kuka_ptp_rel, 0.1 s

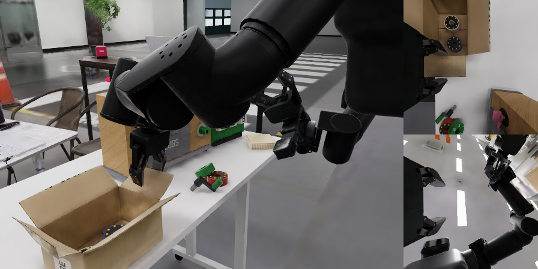R joints -8 -23 85 -90 97 71 -54, 225 40 359, 42 46 78, -89 2 46, 79. L joints -29 46 -37 -90 116 61 67, 408 261 133, 14 0 -99, 4 -100 1, 61. Camera -128 780 500, 55 -76 -33, -81 -58 0

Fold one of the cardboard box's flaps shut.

R: GRIP(80.1)
L: PTP_REL {A1 0.06, A2 0.28, A3 0.12, A4 0.02, A5 -0.16, A6 0.21, A7 -0.71}
L: GRIP(49.8)
